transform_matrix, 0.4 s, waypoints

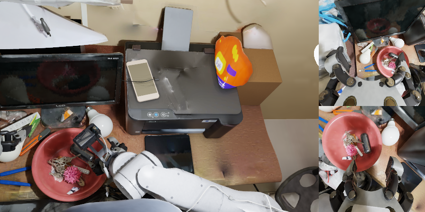R 427 9 149, 48 36 -80, 67 -74 7, 80. L 461 244 305, 82 -12 -56, -15 -99 -1, 121. Camera 144 5 1037, 44 -18 -88, -8 -98 16
right matrix: 0.562 0.673 0.480 0.427 0.573 -0.736 0.361 0.009 0.596 0.072 -0.800 0.149; gripper: 0.080
left matrix: 0.555 -0.152 0.818 0.461 -0.092 -0.988 -0.121 0.244 0.827 -0.008 -0.563 0.305; gripper: 0.121

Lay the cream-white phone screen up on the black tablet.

right matrix: 0.732 0.465 0.498 0.511 0.413 -0.884 0.218 -0.063 0.541 0.046 -0.840 0.254; gripper: 0.090
